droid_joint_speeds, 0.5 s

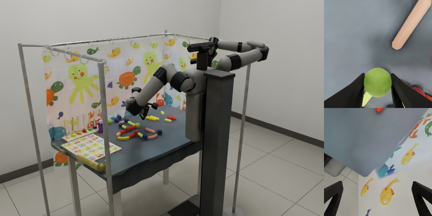R joints -134 100 -100 -141 68 80 -31, 198 -251 360, 29 1 -96, 62 -76 18, 89. L joints -23 43 -36 -117 -43 -13 -89, 423 84 83, 1 -9 -100, -56 82 -9, 34. Camera -1063 1170 821, 72 -60 -34, -64 -77 0

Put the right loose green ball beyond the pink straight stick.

[0.00, 0.00, 0.00, 0.00, 0.00, 0.00, 0.00, 0.01, -0.09, 0.00, -0.30, 0.19, -0.15, 0.00, 0.21, 0.73]
